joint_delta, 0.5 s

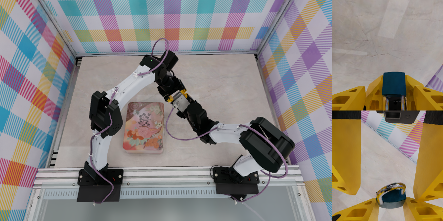R joints 45 88 29 42 23 -25, 335 -70 145, 90 33 -28, 43 -75 51, 24. L joints -38 124 117 -65 24 -62, 341 -50 163, -4 -49 -87, 35 -82 45, 50. Camera -121 -3 913, 45 1 -89, -1 -100 -1

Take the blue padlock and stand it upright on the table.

R397447378579410480476 L525489586401508526511
